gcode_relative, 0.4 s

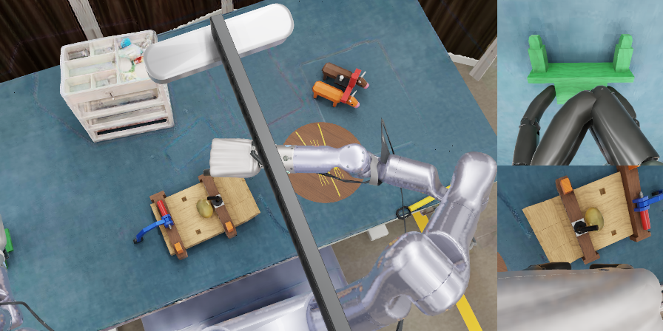R 373 -27 149, -1 21 -98, 28 94 20, 22, tips -13 98 111, -31 114 141, -31 74 86, -43 74 67, -58 71 57. L 429 504 37, 1 -17 -99, 100 2 0, 55, tips 24 88 127, 45 130 145, 34 77 77, 47 83 63, 62 81 51. Camera -24 59 1262, 33 -12 -94, -35 -94 0

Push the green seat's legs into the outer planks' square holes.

T1 G91 G1 X-4.5 Y14.8 Z11.6 A0.9 B3.1 C1.7 S28.2
T2 G91 G1 X-1.1 Y-1.6 Z12.4 A0.1 B0.2 C0.0 S11.2
